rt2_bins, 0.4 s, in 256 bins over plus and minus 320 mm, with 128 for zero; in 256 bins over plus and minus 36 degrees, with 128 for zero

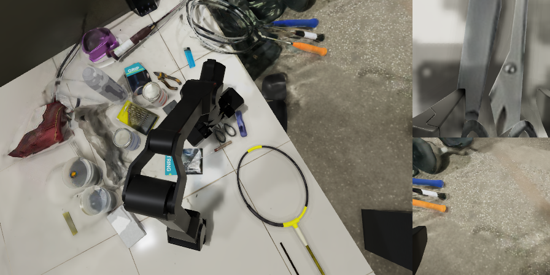R 345 -315 297, 77 -1 -64, -1 -100 1, 86. L 308 259 13, 2 1 -100, 68 -74 1, 40. Camera 91 144 764, 22 18 -96, 4 -98 -18

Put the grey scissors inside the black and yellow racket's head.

0 128 128 128 128 128 128 0 128 128 130 128 128 128 175
